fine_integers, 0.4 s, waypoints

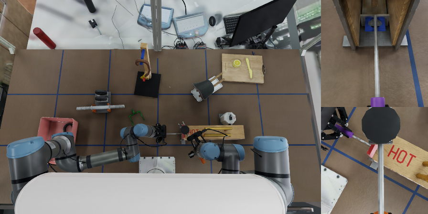R 161 -241 292, 4 2 -100, 47 -88 0, 20. L 281 -46 49, 0 -47 -88, -100 0 0, 20. Camera 146 -32 1460, 23 0 -97, -1 -100 0
16143,-24099,29189,-30370,-7594,-627,2032,28111,-4587,4880,19509,-19504,4866,2047

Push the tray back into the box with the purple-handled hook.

16143,-24107,29185,-30369,-7597,-623,2,28103,-3292,5844,19470,-19505,5032,15
